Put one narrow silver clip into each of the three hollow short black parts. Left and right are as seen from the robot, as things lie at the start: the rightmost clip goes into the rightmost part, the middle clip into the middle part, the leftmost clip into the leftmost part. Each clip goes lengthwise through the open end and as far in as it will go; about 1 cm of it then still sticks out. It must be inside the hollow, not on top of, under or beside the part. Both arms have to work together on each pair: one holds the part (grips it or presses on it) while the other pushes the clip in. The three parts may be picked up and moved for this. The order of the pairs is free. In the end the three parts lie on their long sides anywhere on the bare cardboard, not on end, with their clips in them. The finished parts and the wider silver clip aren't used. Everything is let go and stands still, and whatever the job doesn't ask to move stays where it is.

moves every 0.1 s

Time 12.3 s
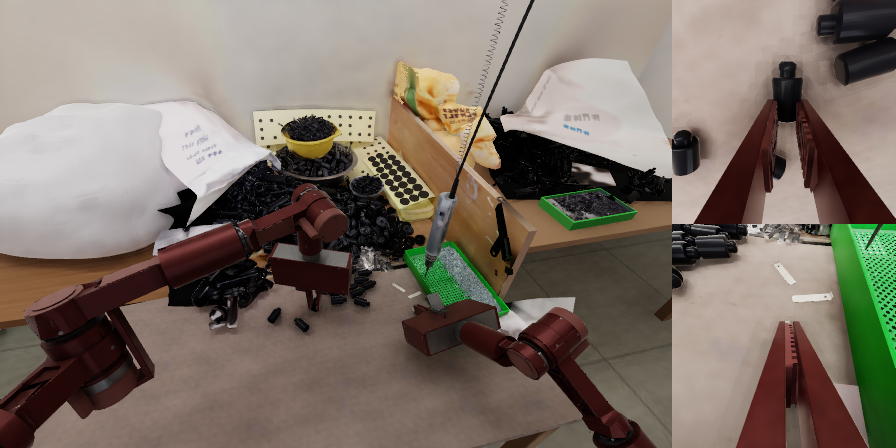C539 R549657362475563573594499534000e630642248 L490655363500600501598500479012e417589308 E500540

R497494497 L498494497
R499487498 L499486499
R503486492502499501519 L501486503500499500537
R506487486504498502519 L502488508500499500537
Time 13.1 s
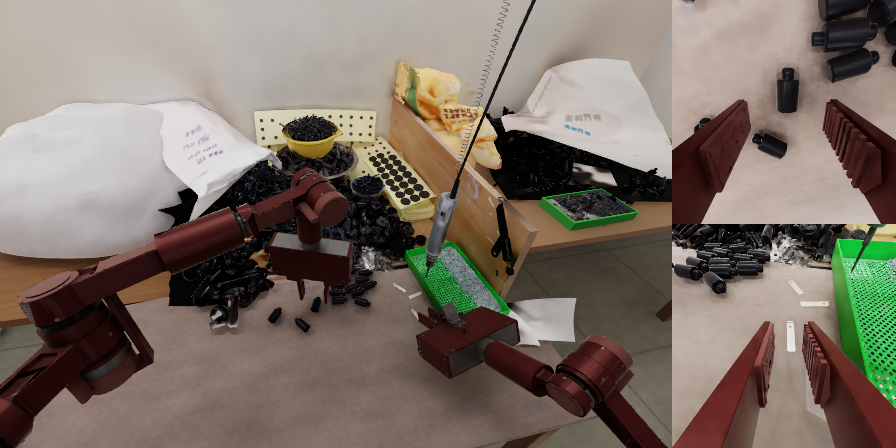C539 R550651353464552577591500542018e641641237 L489650363500600500598500481048e418585308 E500540

R501503502504498502500e504501488
R500503500
hold
hold
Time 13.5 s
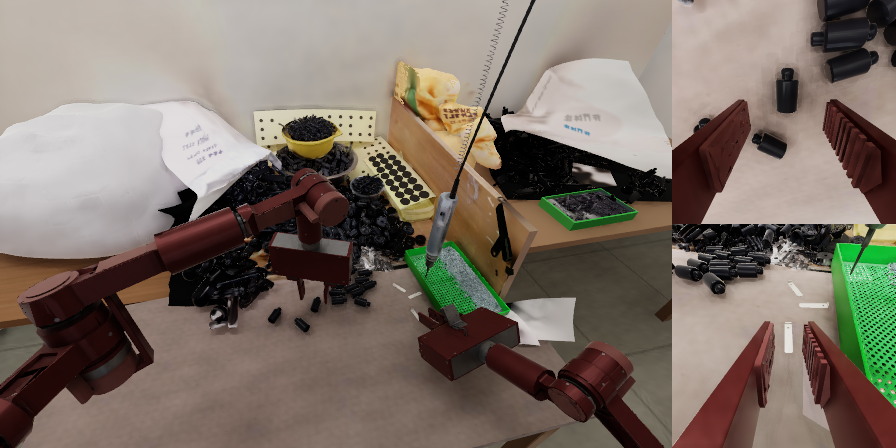C539 R550652353463550578590500544018e642641234 L489650363500600500598500481048e418585308 E500540

hold
hold
R500504502 L500501503500501500483
R500509503 L501502506500501500483
R499511504 L501505506500501500493
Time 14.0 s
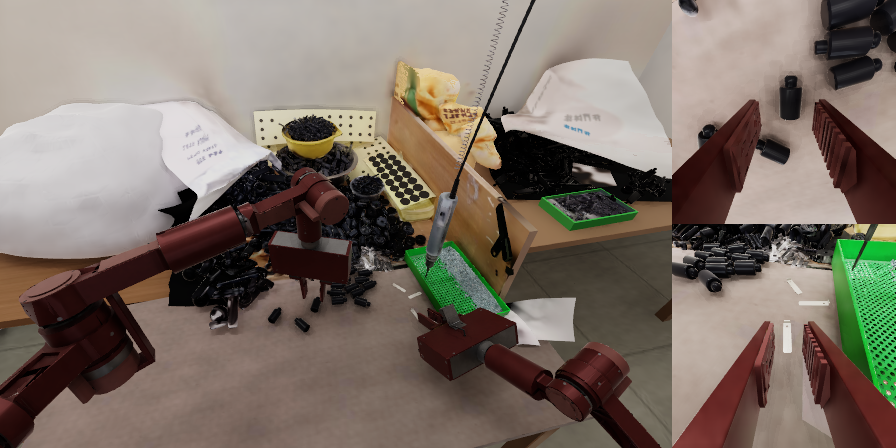C539 R550654354462550578590500543018e641641234 L488650365500600500598500480034e418585308 E500540

R498512505 L501507506
R499510504 L500511503
R499508502 L500514501
R499506501 L500515500
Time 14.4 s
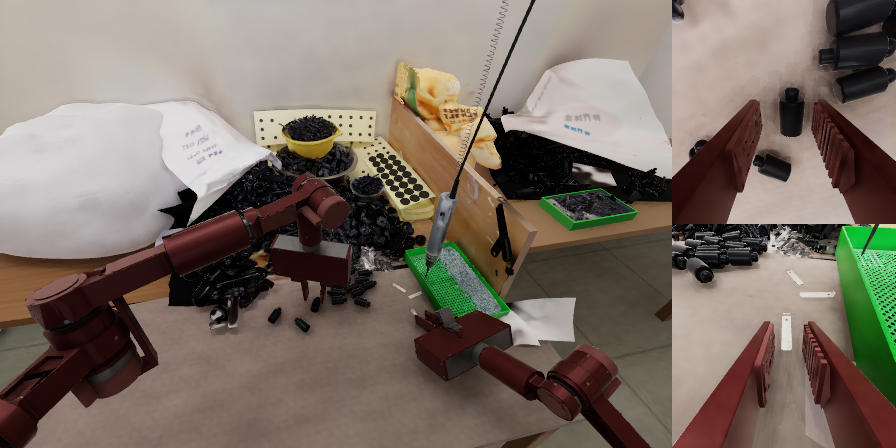C539 R549657356462550578590500543018e641642234 L488655366500600500598500480033e420586307 E500540

R500505500 L501514500
R500505500 L500511499
R500505500e496503495 L500507499
R500503500500500500481e496503496 L500503500500500500480e500496501
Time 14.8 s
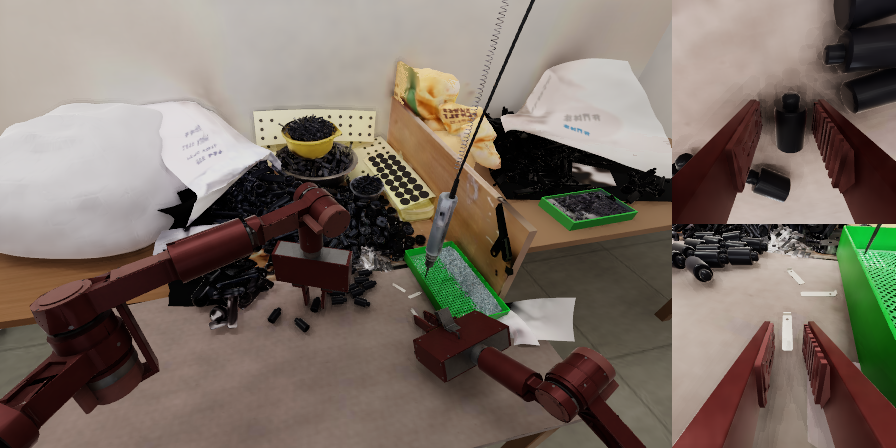C539 R549658356462549578590500544012e640643233 L489659366500600500598500480027e420587307 E500540

R500502499500500500481 L500501500500500500480e500495502
R501502498499500499494 L500500501500500500492
R501499499499500500494 L500500500500500500494
R501501499500500500494 L500500500500500500494
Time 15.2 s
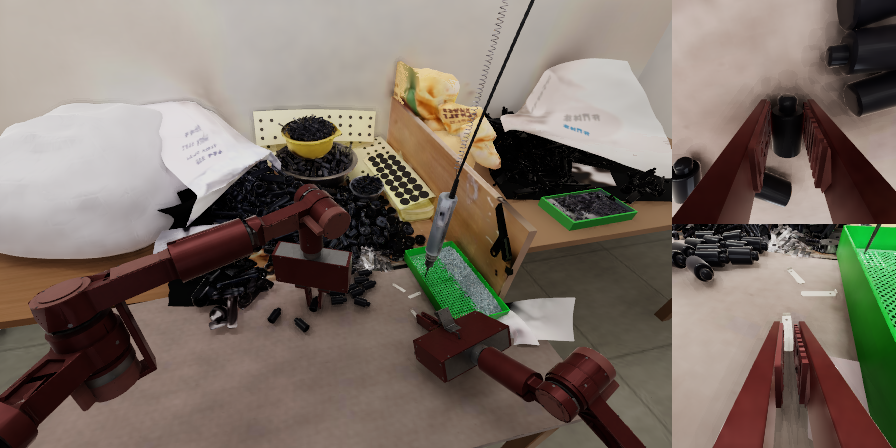C539 R550657356463549579590500543006e639642232 L490658367500600500598500478020e420586309 E500540

L500500500500500500494
L500500500500500500504
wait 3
R501488495 L504491497500498500500
R501476490 L508481494500496500500
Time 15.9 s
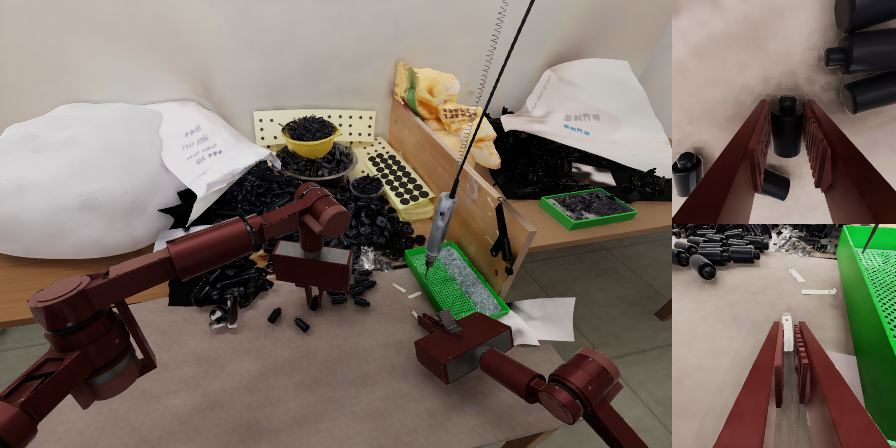C539 R551655354463550578590499543006e639642232 L490656367500600501598501480020e421585309 E500540

R487475477 L518481487500486500500
R474480465500501500494 L528484481500477500500
R462490463 L532491478500475500500
R457498466 L532497478500475500500
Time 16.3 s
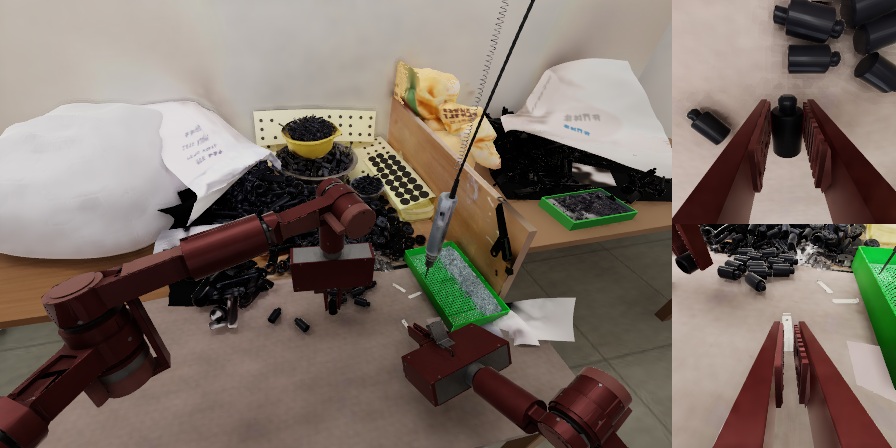C539 R538649341463550578590499543006e632647229 L500651358500600500599500516020e426584306 E500540

R453505470500501500494e455519484 L531506478500475500500
R451509474e451518482 L530511479500475500500
R462512485 L521516485499484500500e514502496
R476514496 L513519491499493500500e508501497
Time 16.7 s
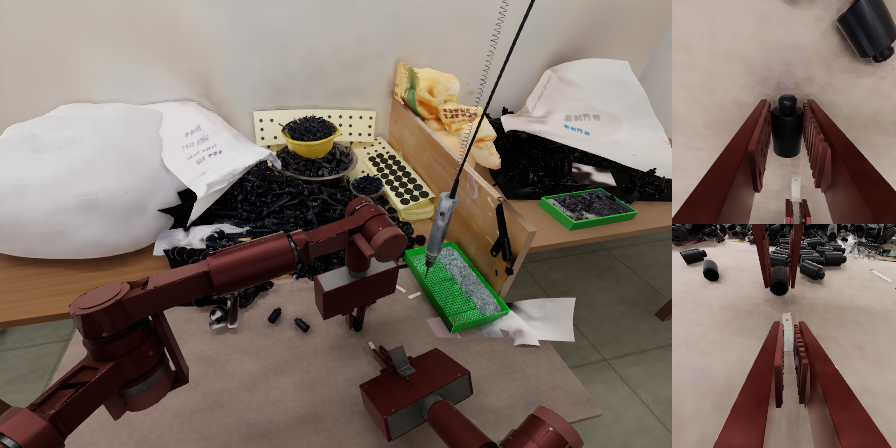C539 R522653332464550579591499542006e617652224 L511656350500600500590500543020e433586304 E500540

R487509506 L505513496500497500500
R491502511 L501507498
R496499508 L500503500
R498498502
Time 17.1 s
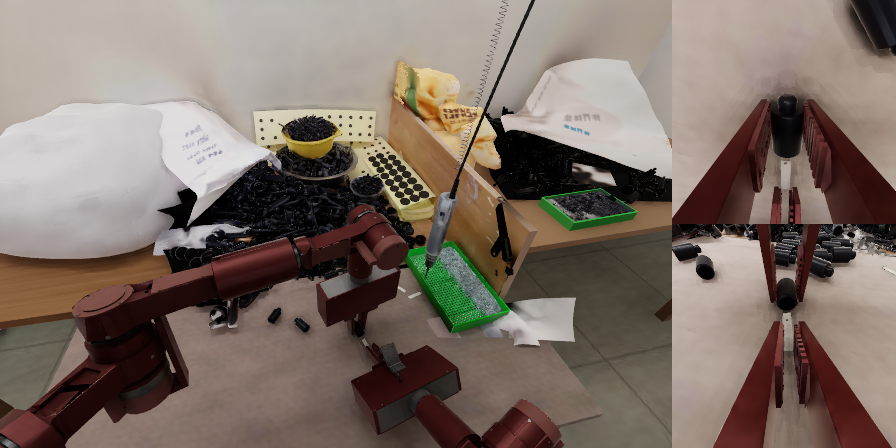C539 R519655335464551579591499542006e614653226 L512659349500600499589500545020e434587304 E500540

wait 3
R500499502
R500499503500501501494
R498499505
R497500506
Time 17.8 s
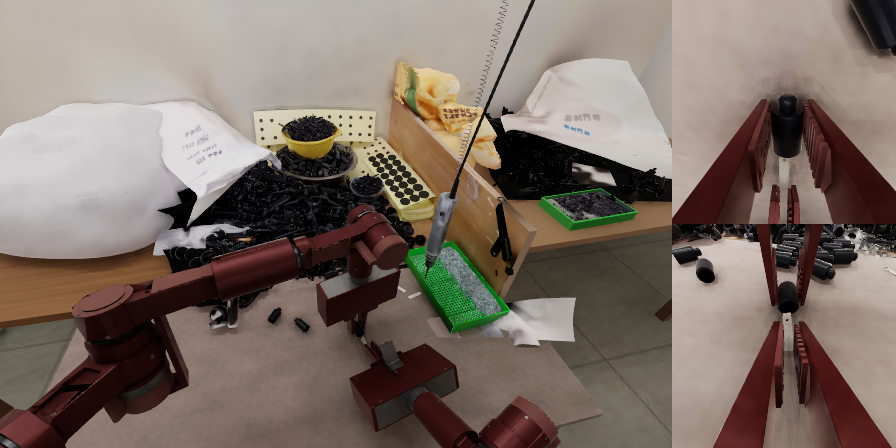C539 R518655336464550579591500541006e612653226 L512659349500600499589500545020e434587304 E500540

R497500506
R496500507
R496499508e490501502
R495499509e489501503
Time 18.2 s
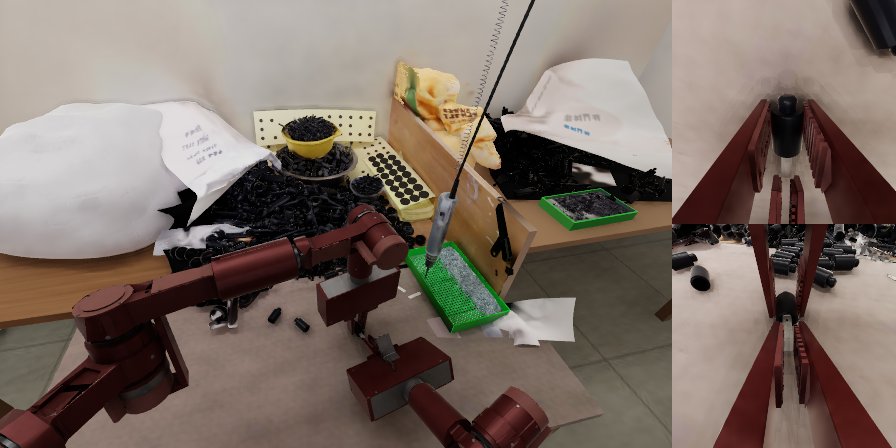C539 R517655340464550579591500541006e610653228 L512659349500600499589500545020e434587304 E500540

R497500505
hold
hold
hold
R498500504
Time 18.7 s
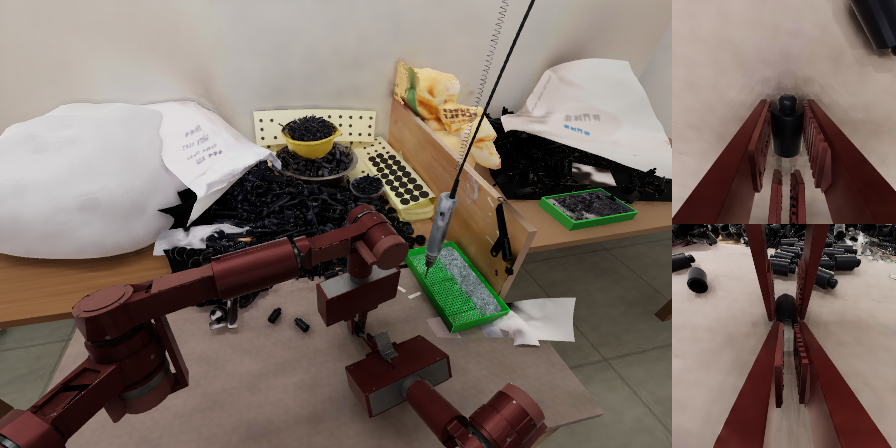C539 R516655341465550579591500541006e609654229 L512659349500600499589500545020e434587304 E500540

R496500507500499499494
R496500507
R497500507
R497501505
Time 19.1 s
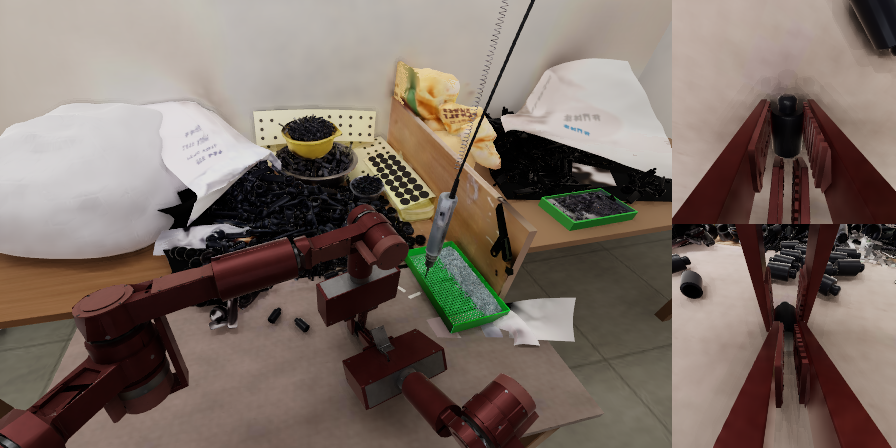C539 R515655344465551579591500541006e608653232 L512659350500600499589500545020e434587304 E500540

R498500503
R499500501500500500514
R500500501500500500514
R500500500500500500506
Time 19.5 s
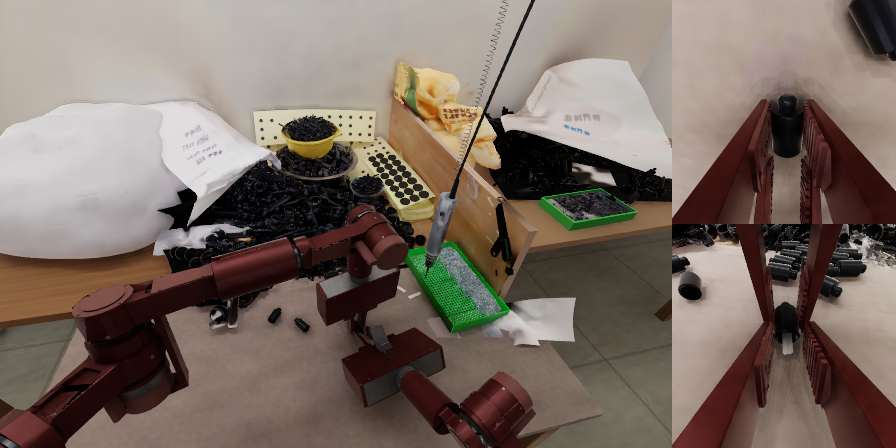C539 R515655344465551579591499541019e607653232 L512659350500600500589500545020e434587304 E500540

hold
hold
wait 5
R506491494 L500500500500500500514
R513481488500501500500 L500500500500500500513
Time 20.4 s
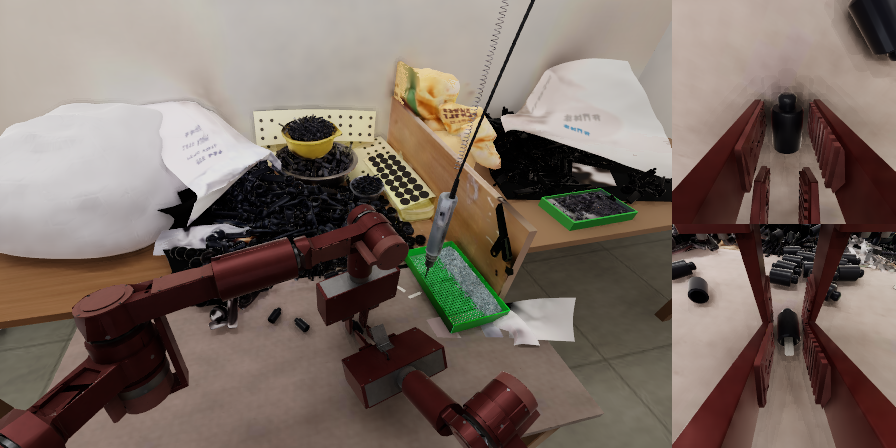C539 R516652343464550579591500542019e606653232 L512659350500600500589500545030e434586304 E500540

R520482495500514500500 L498494500
R524487504499526500500 L497488500
R521492510498530501506 L490482501500499500500
R519495515499530501506 L483479501e479486510
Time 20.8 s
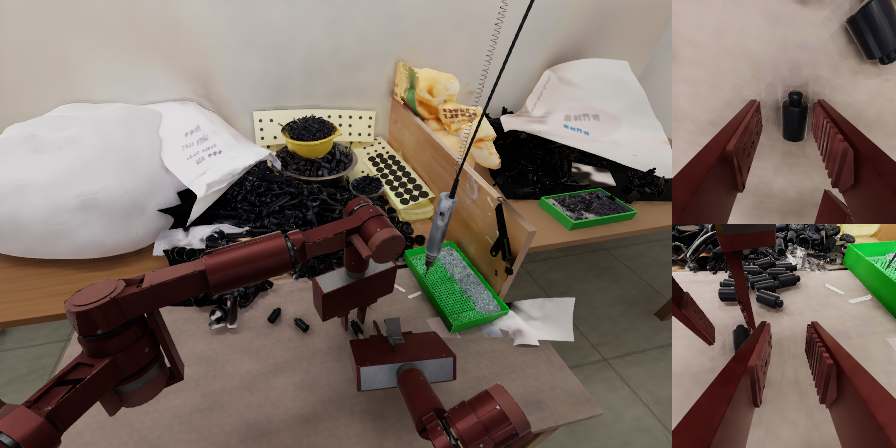C539 R527647346496551586600500505023e589653229 L510653351500600500590500544032e431584307 E500540

R519498519499529500500 L476482502500495500516e472488510
R519499521499529500500 L472486503500492500516
R518499524499529501500 L470491503500492500505
R518499525499528501500e467481546 L470494502500491500500
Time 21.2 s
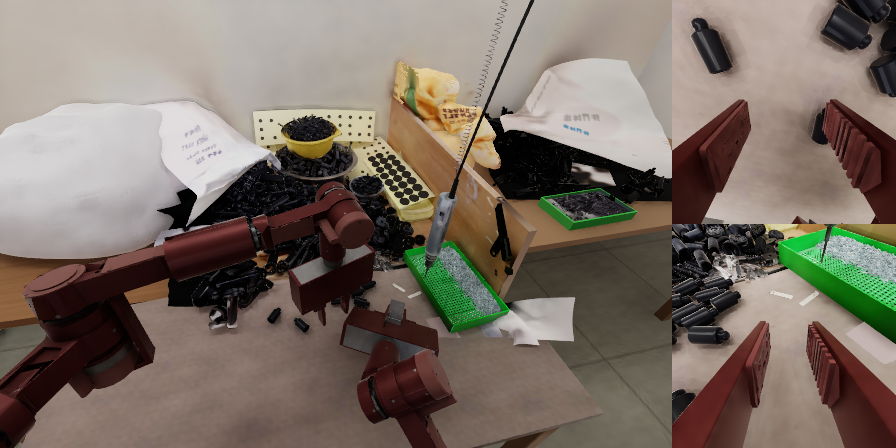C539 R536647355532554578592501461024e567648237 L499647352500600500584500554048e419581310 E500540

R519501527499529500500e475477557 L469497502500490500500
R520501530499529500500 L469499502500489500500
R520502529499529500500 L469502502500488501500
R520503529499529500500e477458559 L469505502500488501500
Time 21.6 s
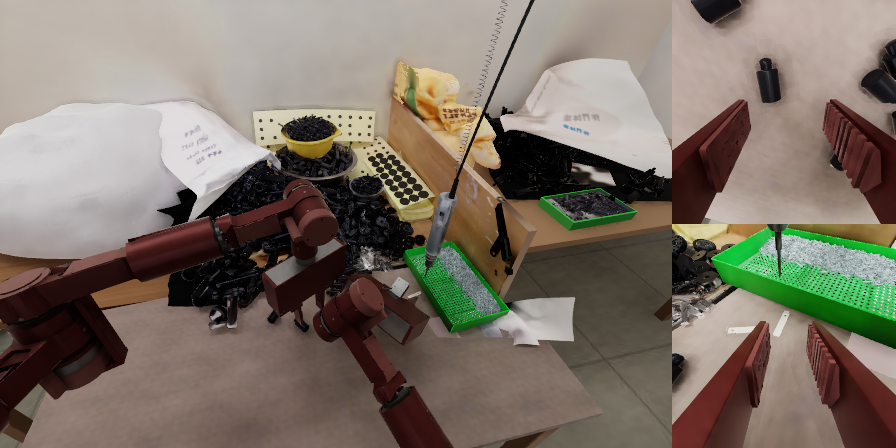C539 R545650367562555556567500425024e556636259 L486647353500600500574501567048e408583311 E500540

R515503521499522500500e488465549 L478506501500491500500
R513502515500515500500 L487507501500493500500
R506502507500507500500 L495505501500496500500
R501500502 L499502500
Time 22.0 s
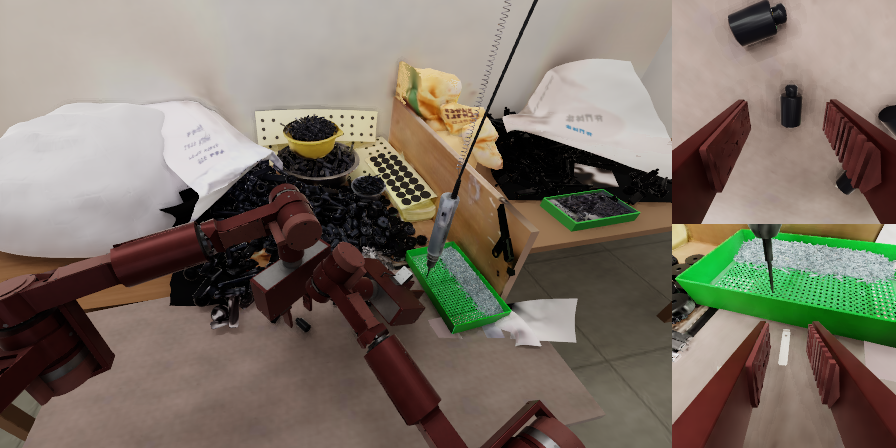C539 R549652371571555544553500415024e553627271 L480650351499600499567501574048e403586308 E500540

hold
hold
hold
R500504499 L501503500500500500483
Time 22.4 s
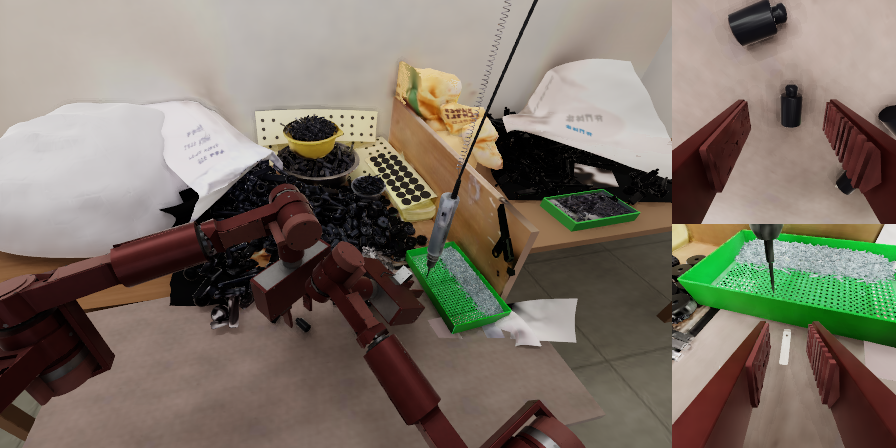C539 R549652371571555544553500415024e553627271 L480650351499600499567501574043e403587308 E500540

R500509499 L502505501501500500483
R499512499 L502509501500500500494
R499512498 L502513501
R500510499 L502514500
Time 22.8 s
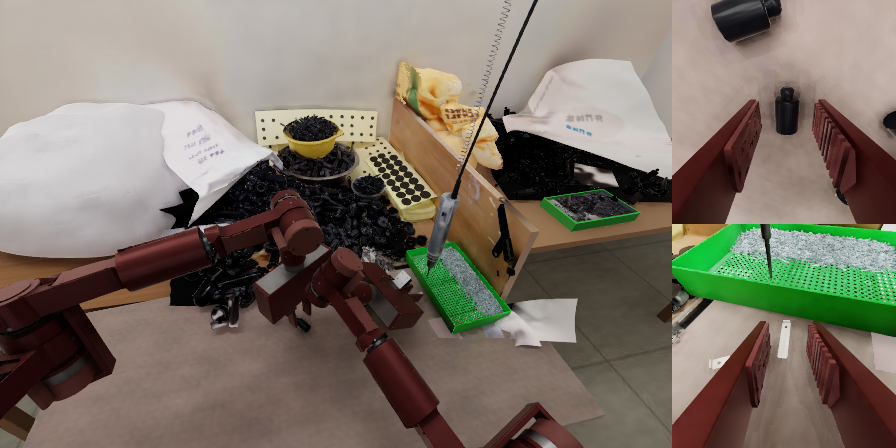C539 R549656371571555544552500415024e553628270 L481654352500600500567500575034e403588307 E500540

R500509499 L501513499
R500507500 L501511499
R500505500e505500504 L500509500
R500504500e505500504 L500506500
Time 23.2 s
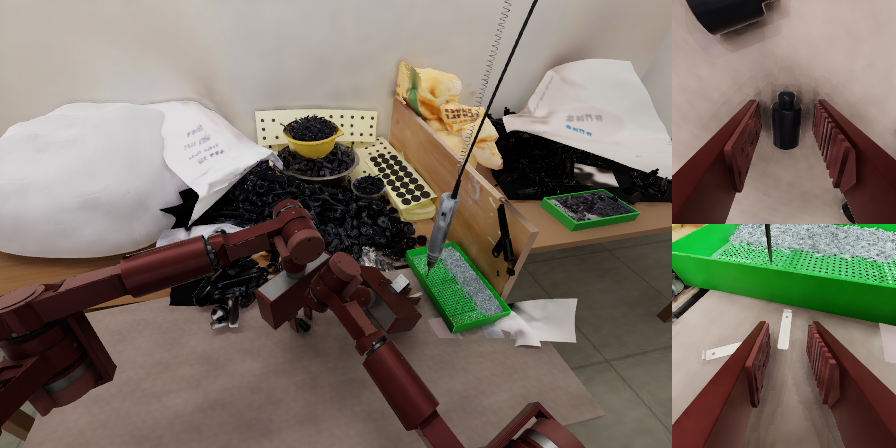C539 R548658371571555544553500415024e554628270 L481658352500600500567500575034e404590306 E500540

R500505500 L500504500
R500503500500500501475 L500502500500501499479
R499502500500500501475 L500500500500501499479
R501505499499501502494 L500500500500500500492
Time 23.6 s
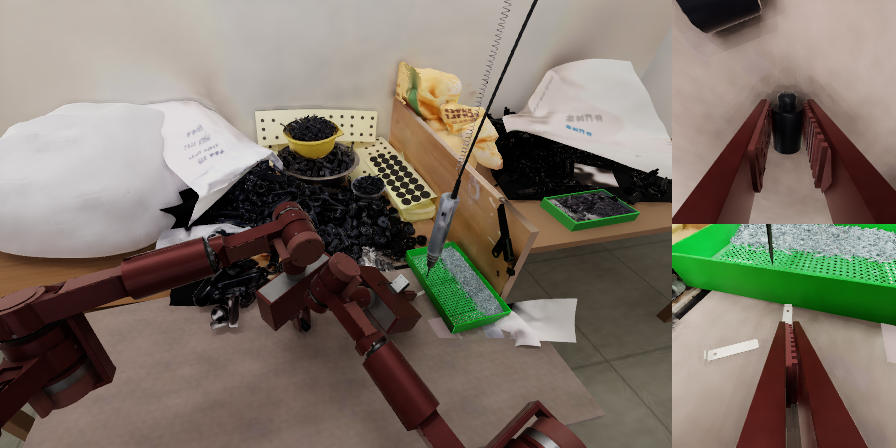C539 R548658371571554545553501415000e554628270 L482659352500600500567500574020e404591306 E500540

L500500499500500500494
L500500500500500500494
L500500500500500500494
L500500500500500500504
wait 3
R500494500
R500487499
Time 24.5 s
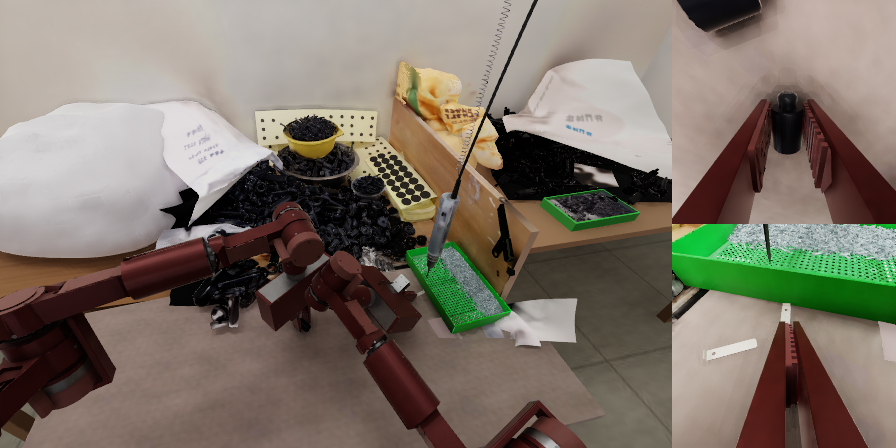C539 R548657370571556544552501415000e554628271 L482659352500600500567500574020e403591306 E500540

R500488499500500500525
R500490500500500500525
R500491501500500500511
R500491501
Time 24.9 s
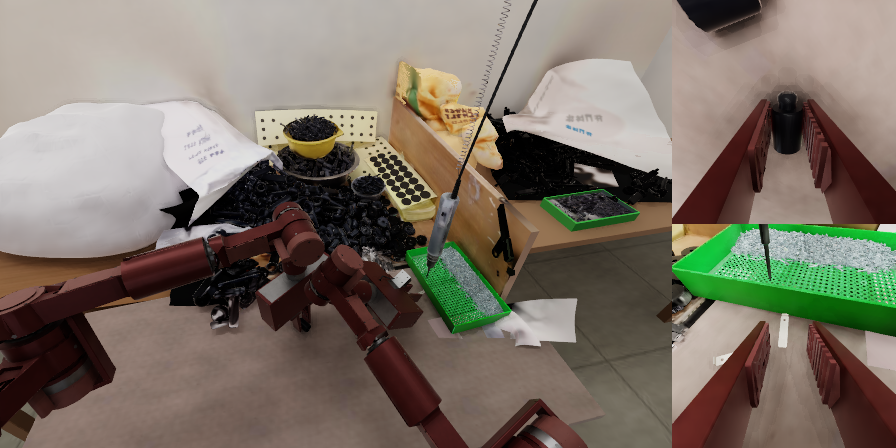C539 R548654370570556544552501415024e554628271 L482659352500600500567500574020e403591306 E500540

R500494500
R500495500
R500498500
hold
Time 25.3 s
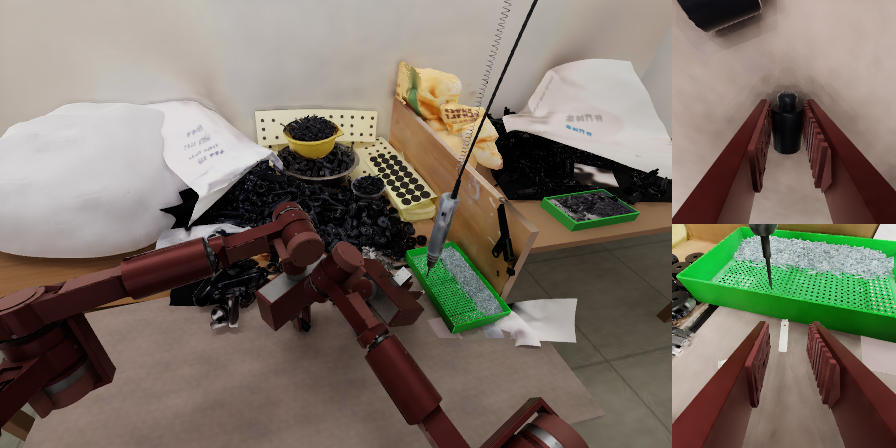C539 R548652370570556544552501415024e554628271 L482659352500600500567500574020e403591306 E500540

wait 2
R501504501500499500500
R503509502500497499500
R505511503500497499500
R505513502500497500500
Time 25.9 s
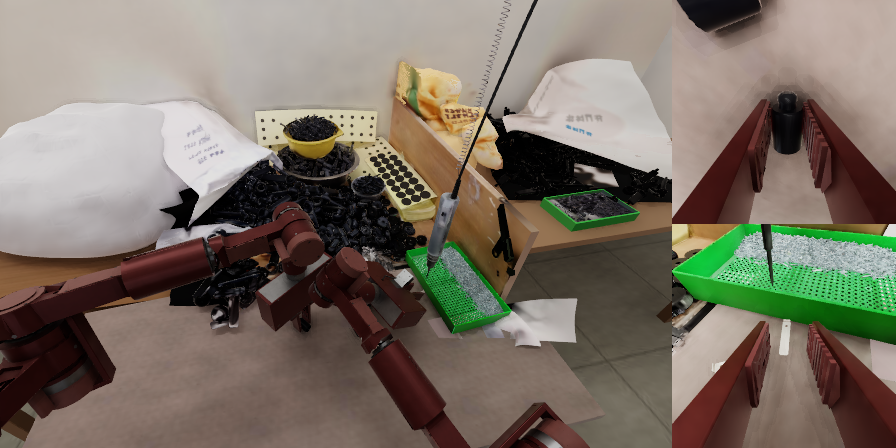C539 R549655371570555546555501416024e556629270 L482659352500600500567500574020e403591306 E500540

R503510501
R502509500
R501506501
R501505500
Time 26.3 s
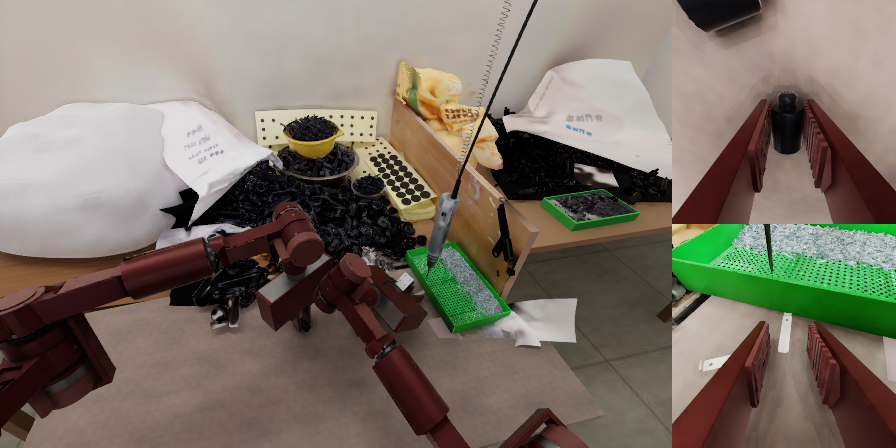C539 R550658372569555547556501417024e557631269 L482659352500600500567500574020e404591306 E500540

R500505500
R500505500
R500502500500500500475
R500501500500500500475e503499504
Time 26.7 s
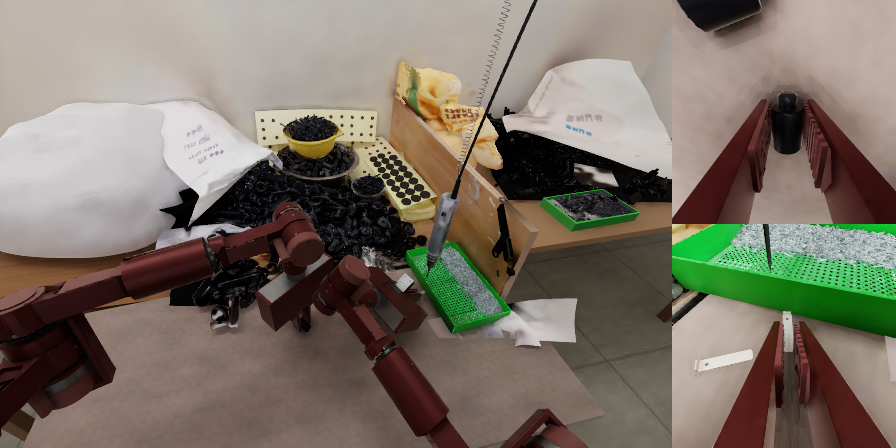C539 R550658372569554547556500417006e557631269 L482659352500600500567500574020e403591306 E500540

R499502500500500500494e503499504
R500501500500500500494
R500501500500500501494
hold
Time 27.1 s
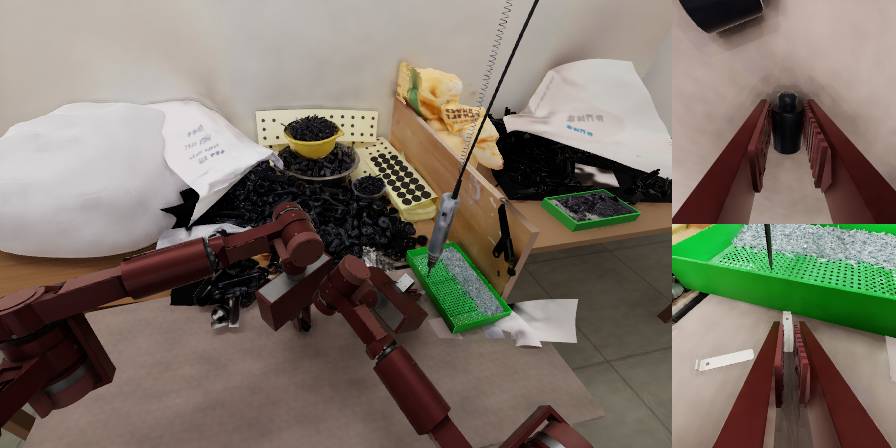C539 R550658372569554547556500417006e558631270 L482659352500600500567500574020e404591306 E500540

hold
hold
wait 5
R498490496 L500496501
R495480491500498500494 L501491501500501500500
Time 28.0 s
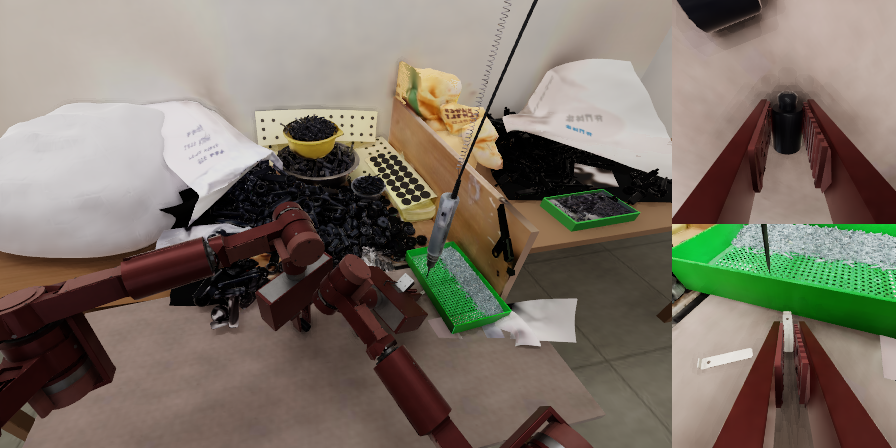C539 R549656371568555548557501418006e559632268 L482658352500600500568500574020e404590306 E500540

R487481485500487500494 L502491502500506500500
R479486481500477500494 L503492504500511500500
R474493478500474500494 L504494504500512500500
R469496477500474500494e531524476 L504496504501512500500
